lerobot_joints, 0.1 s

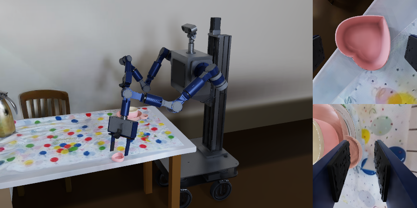R joints -61 89 98 -117 41 127 27, 488 -166 113, 24 54 -81, 1 -83 -55, 24. L joints -145 -82 110 -57 -9 97 -50, 688 488 47, 23 18 -96, 65 -76 1, 85. Torso joints 385. Base. Camera 975 1884 825, -31 -89 -34, -94 33 0
{"right_j1.pos": -60.6, "right_j2.pos": 88.6, "right_j3.pos": 97.6, "right_j4.pos": -117.2, "right_j5.pos": 41.1, "right_j6.pos": 126.8, "right_j7.pos": 27.2, "right_grip.pos": 28, "left_j1.pos": -144.7, "left_j2.pos": -81.6, "left_j3.pos": 109.9, "left_j4.pos": -57.3, "left_j5.pos": -9.0, "left_j6.pos": 97.3, "left_j7.pos": -49.8, "left_grip.pos": 99, "t1.pos": 385.1, "forward.pos": 0.0, "left.pos": 0.0, "turn_left.pos": 0.0}

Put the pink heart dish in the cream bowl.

{"right_j1.pos": -60.6, "right_j2.pos": 88.6, "right_j3.pos": 97.6, "right_j4.pos": -117.2, "right_j5.pos": 41.1, "right_j6.pos": 126.9, "right_j7.pos": 27.2, "right_grip.pos": 28, "left_j1.pos": -144.2, "left_j2.pos": -81.6, "left_j3.pos": 110.1, "left_j4.pos": -54.8, "left_j5.pos": -8.9, "left_j6.pos": 94.5, "left_j7.pos": -49.7, "left_grip.pos": 100, "t1.pos": 385.1, "forward.pos": 0.0, "left.pos": 0.0, "turn_left.pos": 0.0}
